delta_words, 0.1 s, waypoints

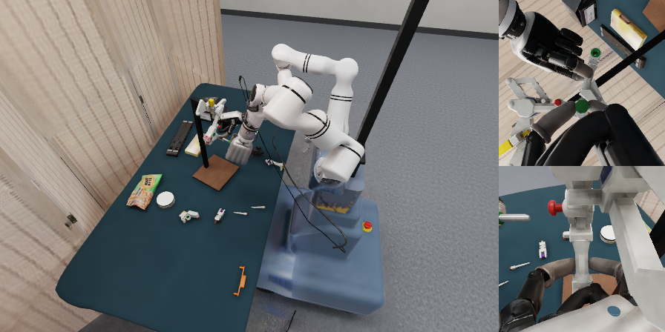R -135 804 840, -50 47 -72, -82 0 57, 14, tips 14 97 113, 4 114 148, -8 77 94, -25 82 78, -43 76 77. L -70 762 759, -49 30 82, -33 81 -49, 11, tips 16 97 111, 44 109 138, 34 76 79, 51 74 70, 61 81 51. Camera 1053, 0 76 64, 100 0 0

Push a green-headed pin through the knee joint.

R right 0 tipaway 0 close 14t500500501i500500500l500500500 L left 8 down 2 away 5 ccw 1 close 11t500500500i500500500
